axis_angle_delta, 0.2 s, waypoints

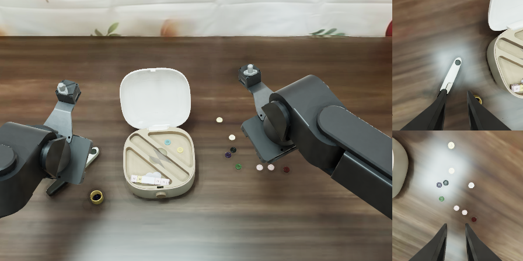R 497 -127 78, 19 12 -97, 51 -86 -1, 24. L 479 179 74, 41 -11 -90, -26 -96 0, 27. Camera 103 -14 770, 52 0 -85, 0 -100 0

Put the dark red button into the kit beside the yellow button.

right position: -0.1 -3.5 0.0; rotation: -0.26 0.40 -0.88 4.3; gripper: 2.5
left position: 0.0 0.0 0.0; gripper: 2.8
